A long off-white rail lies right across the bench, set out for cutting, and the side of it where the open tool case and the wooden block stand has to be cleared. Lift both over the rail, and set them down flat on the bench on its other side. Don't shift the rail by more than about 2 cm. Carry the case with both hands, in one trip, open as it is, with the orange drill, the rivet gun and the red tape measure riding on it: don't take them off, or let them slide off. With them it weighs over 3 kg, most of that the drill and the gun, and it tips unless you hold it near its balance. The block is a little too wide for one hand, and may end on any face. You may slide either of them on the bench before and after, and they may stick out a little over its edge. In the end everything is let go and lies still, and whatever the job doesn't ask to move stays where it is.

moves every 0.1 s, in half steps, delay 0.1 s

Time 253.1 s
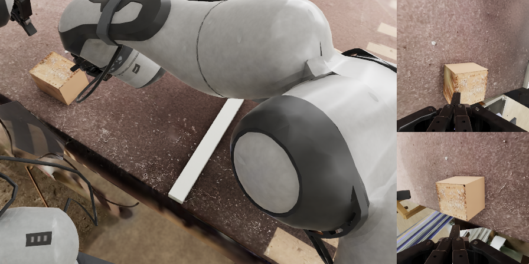C561 R447677383438577515564560451000e543571288 L416681411544583464576445465000e428579333

R525568513501508485500 L474532455487502502500
R528568512501508485500 L478532454487502502500
R526568511503506486500 L478532454487502502500
R521560507502504488500 L482530460489502502500
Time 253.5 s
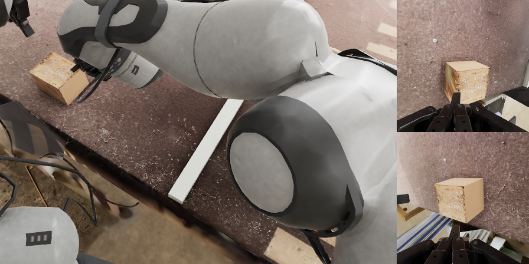C561 R447679384440578515564559451000e542572289 L414681410544582463576444466000e427580333

R513540505501502492500 L491522471491502501500
R508518503 L498510482
R503498503 L503500491
R499488502 L503494497
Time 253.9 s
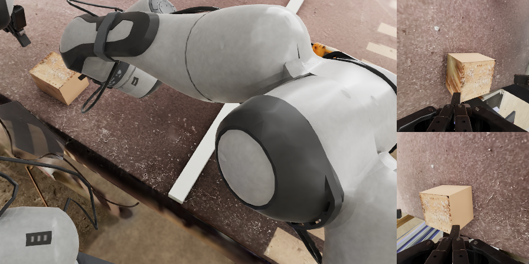C561 R449687384444581517566556450000e540575290 L412685406543580459575443468000e427582334

R500490500 L503494499
R501494496 L503494499
R502496494 L501494498
R502496494 L501494498
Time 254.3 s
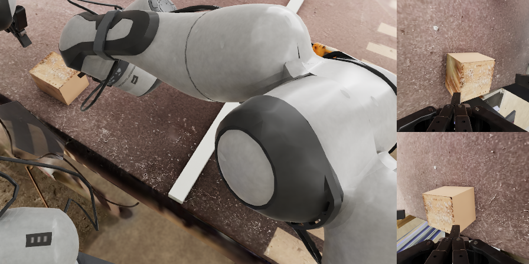C561 R449686385444581517566556450000e540575290 L413685406543580458576443468000e427582334

R502496494 L501494498
R502496494 L501496498
R502498494
R503498492
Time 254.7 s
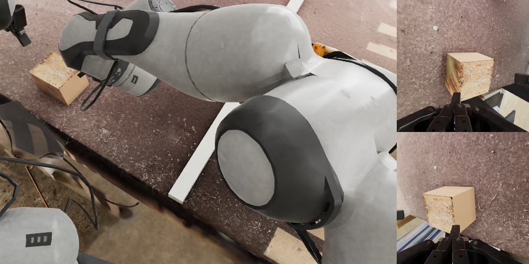C561 R449685385444581517566557450000e540574290 L413685406543581459576443467000e427581334

R503500492
R503500492
R503500492
R502500494
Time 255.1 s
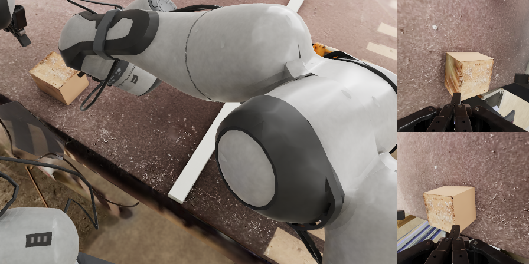C561 R449685385444581517566556450000e540574290 L413685405543580459576443468000e427581334

R503500497
hold
hold
hold
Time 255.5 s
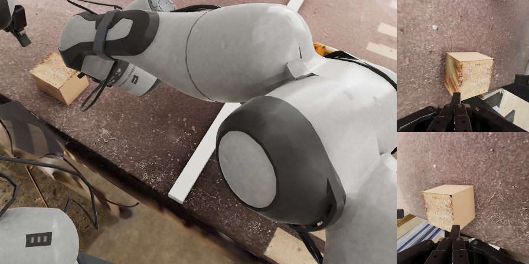C561 R449685384444581517566556450000e540574290 L413685405543580459576443468000e427581334

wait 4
R497508501 L502508501
R497516501 L502516501
R493538502499502502500 L505540498
R488560504 L508564496
R484580509 L510586495
R477594517 L512596496
R475574523507502505500 L509576499
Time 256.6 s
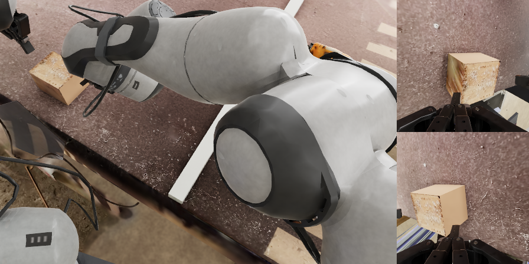C561 R450692382445582514567554448000e540576292 L414691404543580459576443468000e427582335

R469560529509500505500 L511562500
R463548534508500507500 L514550503
R460534537508500507500 L519536500
R457526538509500505500 L522528497
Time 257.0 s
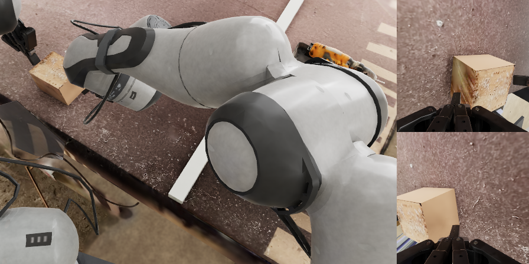C561 R449700383445582514566553447000e539582295 L415700402542580458576443468000e427584336

R454518539509500505500 L525520494
R454516539509500503500 L528514493
R459514539508500503500 L531508492
R463516538508500501500 L531502492
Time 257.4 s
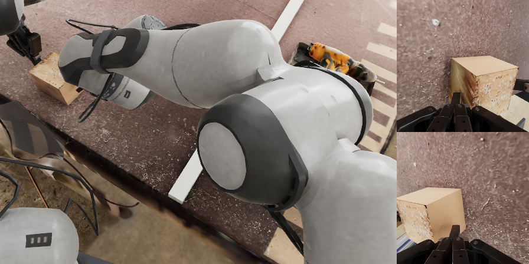C561 R445701385443581515566555448000e537585297 L418703401542580457576443468000e428584336

R467518535 L533500490
R470518530 L531500490
R471518528 L533500490
R464516530 L536500487
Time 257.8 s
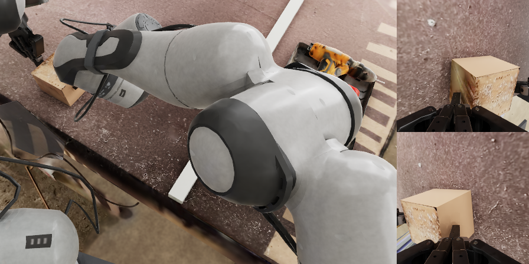C561 R443701387444581516566556450000e535586297 L419703401541581458576444467000e429583336

R462516531 L539500484
R462516531 L541500485
R460516528 L541500485
R460514528504502506500 L541500485
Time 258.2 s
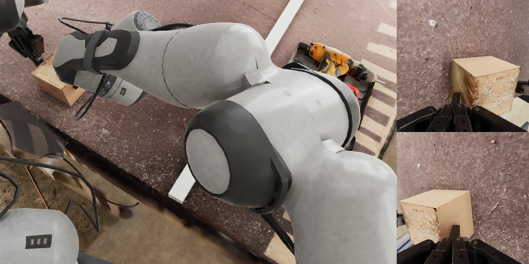C561 R443701387445582515567554449000e534587296 L419703401541582460577446466000e430581335

R460514528504502506500 L542500483
R460514528504502506500 L542500483
R460514528504502506500 L542500483495500496500
R460514528504502506500 L542500483495500496500
R460514528504502506500 L542500483495500496500
R460508528504502506500 L542494483495500496500
R460502528504502506500 L542486483495500496500
R460482528504502506500 L542468483496500494500
R460462528505502504500 L542448483496500494500
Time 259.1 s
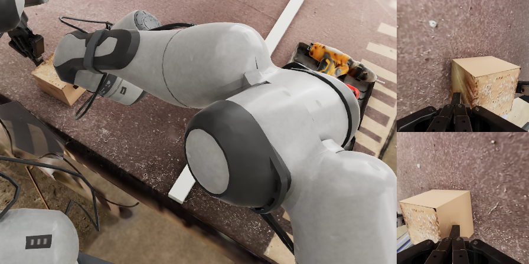C561 R443701387445582515567554449000e534587296 L419703401540583460577446466000e430581334

R459436526505502504500 L541422480496498494500
R460410522504502506500 L540402476493498495500
R462400518506500506500 L540400472491498495500
R462398516506500506500 L543404468489498494500
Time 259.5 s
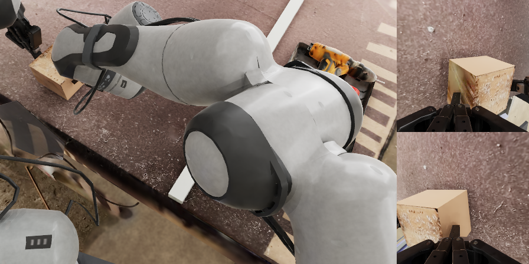C561 R442696389445582515566554448000e534585295 L418695403540584463577448464000e430577332

R468418514505502504500 L546428465487498493500
R469438510505502504500 L547448463486498493500
R469458510505502504500 L547470462486500493500
R466472511507502505500 L547484463486500493500
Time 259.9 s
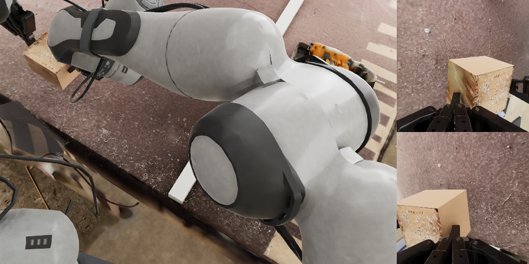C561 R442686389444582514566554449000e535580293 L418685403540584464577448464000e431573329

R466478513507502505500 L546490465486498493500
R466478513507502505500 L545490467487498493500
R467476516507502505500 L545488467487498493500
R466476518507502505500 L545488469487498493500
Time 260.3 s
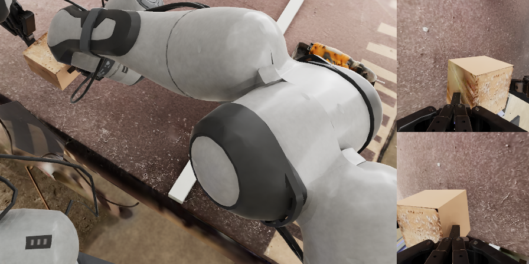C561 R442686389444582514567554448000e535579292 L418685402540584463577448464000e431572328

R466476518507502505500 L545488469487498493500
R466476518507502505500 L545488469487498493500
R472476513507502505500 L552488465487498493500
R480474508507502505500 L559488459487498493500
R499474497507502505500 L577488449487498493500
R515472488509502505500 L593486440487498493500
R533470478508502507500 L612486429489498494500
R544468471510502508500 L623486420491496495500
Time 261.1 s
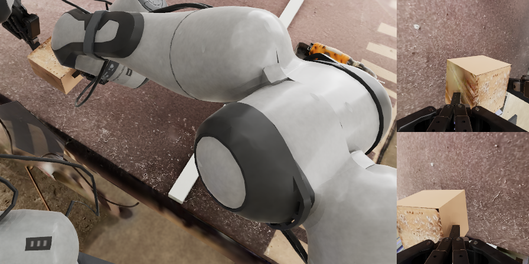C561 R446687385446583513568552448000e537577291 L423685399540583461577447464000e433570327

R542466472512500508500 L619486421491496495500
R543466468512500508500 L622486420492494493500
R544466467514500509500 L622484418492494493500
R548466466514500507500 L625486415494494494500
